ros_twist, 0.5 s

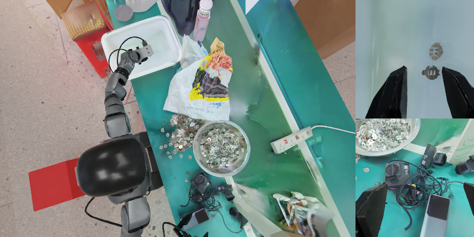R 166 -277 213, 74 32 -59, 40 -92 -1, 80. L 145 555 37, 44 48 -76, 14 -87 -47, 34. Camera 173 9 875, 5 17 -98, 96 -29 0

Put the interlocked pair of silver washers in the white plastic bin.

right_twist: {linear: {x: 0.000, y: 0.000, z: 0.000}, angular: {x: 0.00, y: 0.00, z: 0.00}}
right_gripper: {position: 0.080}
left_twist: {linear: {x: 0.091, y: -0.136, z: 0.186}, angular: {x: -0.21, y: 0.11, z: -0.82}}
left_gripper: {position: 0.030}
